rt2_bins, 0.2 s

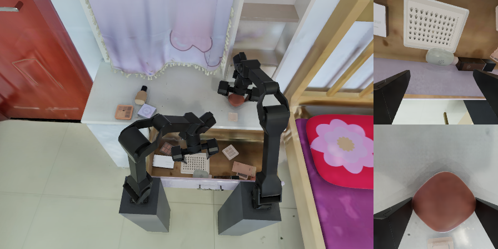R 459 -165 27, 15 -2 -99, -20 -98 -1, 74. L 158 16 -11, -19 -15 -97, 21 -97 11, 85. Camera -193 48 876, 51 2 -86, 4 -100 1

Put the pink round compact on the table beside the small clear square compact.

0 128 128 126 128 128 128 1 119 120 95 132 134 135 4
